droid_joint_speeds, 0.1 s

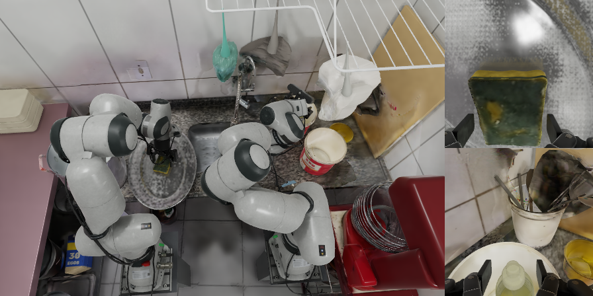R joints -94 -52 95 -151 -2 186 71, 563 -433 354, 53 -65 -55, -78 -63 -1, 60. L joints 5 23 -14 -132 13 130 0, 403 257 154, -38 14 -91, -34 -94 -1, 89. Camera -194 -17 1358, 48 -2 -87, -6 -100 -1

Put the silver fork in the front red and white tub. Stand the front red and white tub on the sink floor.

[0.00, 0.00, 0.00, 0.00, 0.00, 0.00, 0.00, 0.33, -0.03, -0.39, -0.09, -0.11, -0.12, -0.11, 0.08, 0.00]
